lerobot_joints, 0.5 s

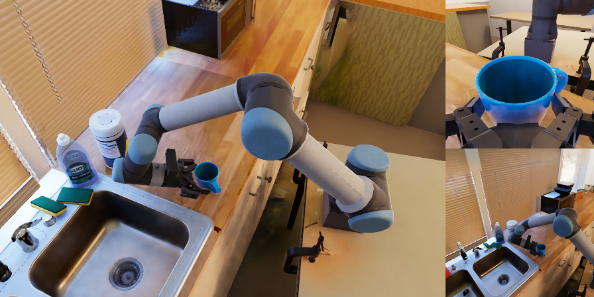R joints -178 -42 70 -54 -108 172, 489 70 309, -85 -34 -40, -37 93 0, 85. Camera 303 741 1268, 13 -64 -75, -98 -19 0
{"j1.pos": -178.4, "j2.pos": -41.9, "j3.pos": 70.5, "j4.pos": -53.6, "j5.pos": -108.2, "j6.pos": 171.5, "grip.pos": 100}

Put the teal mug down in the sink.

{"j1.pos": -178.5, "j2.pos": -42.2, "j3.pos": 70.4, "j4.pos": -53.6, "j5.pos": -108.3, "j6.pos": 171.4, "grip.pos": 95}
